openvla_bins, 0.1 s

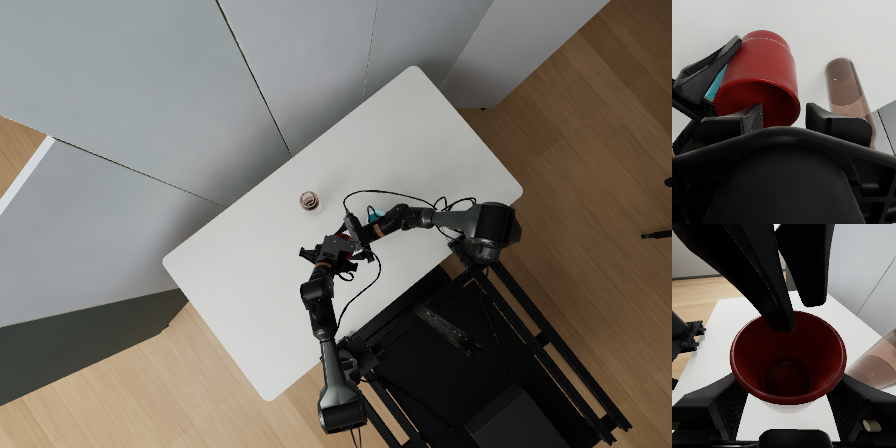R 18 72 1013, -80 42 43, -43 -90 9, 78. L -10 70 942, 15 -38 91, -96 -27 4, 39. Camera 1164, 0 -8 -100

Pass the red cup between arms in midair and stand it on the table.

128 128 127 128 127 127 93 126 133 120 129 128 126 103
